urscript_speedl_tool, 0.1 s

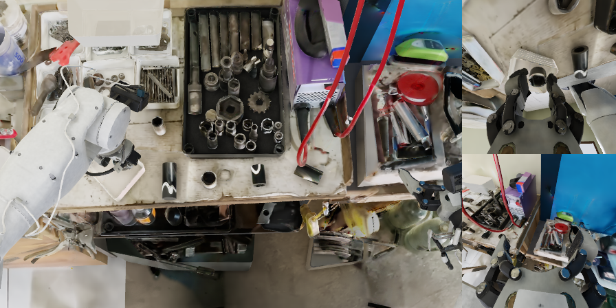R 354 971 276, -30 26 92, 95 -1 31, 120. L -219 1104 310, 1 100 1, 92 0 -40, 33. Camera 1166, 0 96 28, 100 0 0

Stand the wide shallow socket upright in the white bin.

speedl(in_tool([0.000, 0.000, 0.000, 0.00, 0.00, 0.00]), a=5) # right
rq_move(0) # right
speedl(in_tool([0.007, 0.006, 0.081, 0.00, 0.00, 0.00]), a=5) # left
rq_move(212) # left
